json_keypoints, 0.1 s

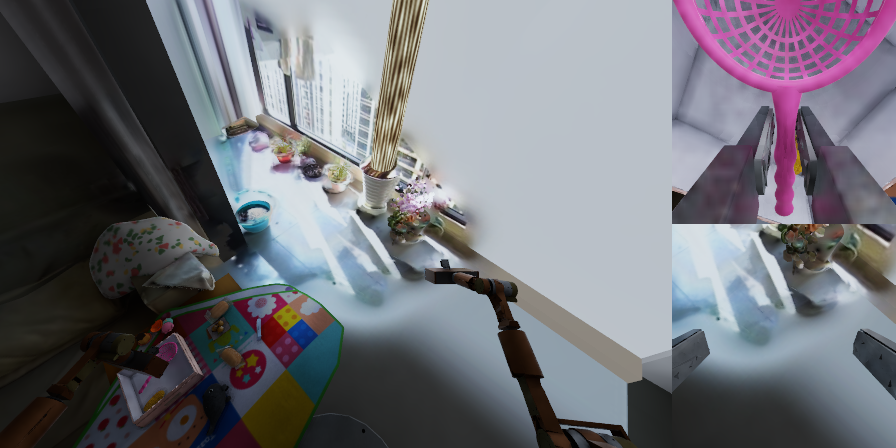R 684 -440 199, 67 -1 -75, -1 -100 1, 84. L 373 595 84, -1 -1 -100, -21 -98 1, 11. Base. Camera 168 -1 995, 70 -3 -71, -2 -100 2
{"right": {"points": [604.2, -438.8, 288.2, 684.4, -388.0, 198.5, 683.9, -491.6, 199.1]}, "left": {"points": [373.3, 595.9, 203.6, 369.2, 579.9, 83.7, 375.9, 610.4, 83.5]}, "base": [0.0, 0.0, 0.000]}

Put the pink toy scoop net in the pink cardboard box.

{"right": {"points": [604.1, -438.8, 288.1, 684.5, -388.0, 198.5, 683.8, -491.6, 199.0]}, "left": {"points": [373.6, 595.7, 193.4, 369.8, 582.0, 73.5, 375.7, 607.9, 73.3]}, "base": [0.0, 0.0, 0.001]}
